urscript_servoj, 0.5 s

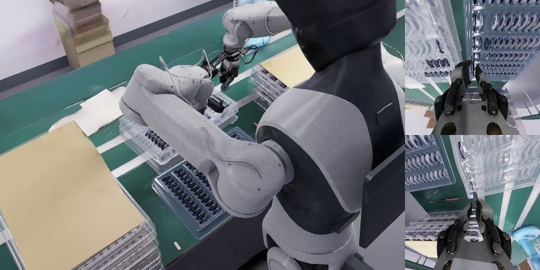R joints 26 -68 -43 -61 7 -48 50, 534 -180 196, 1 15 -99, 99 -15 -2, 8. L joints -22 -78 37 -85 -4 -21 -53, 413 63 140, 0 0 -100, -100 -5 0, 8. Camera -251 548 1061, 53 -41 -74, -61 -79 0
servoj([0.4465, -1.1952, -0.7528, -1.0680, 0.1189, -0.8409, 0.8665]) # right
rq_move(238) # right
servoj([-0.3835, -1.3585, 0.6533, -1.4771, -0.0748, -0.3722, -0.9337]) # left
rq_move(238) # left

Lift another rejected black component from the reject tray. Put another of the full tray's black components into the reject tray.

servoj([0.5249, -0.8938, -0.6912, -1.1667, 0.6383, -0.8172, 1.1191]) # right
rq_move(255) # right
servoj([-0.1547, -1.7723, 0.5914, -0.6141, -0.2025, -0.7077, -1.1038]) # left
rq_move(255) # left
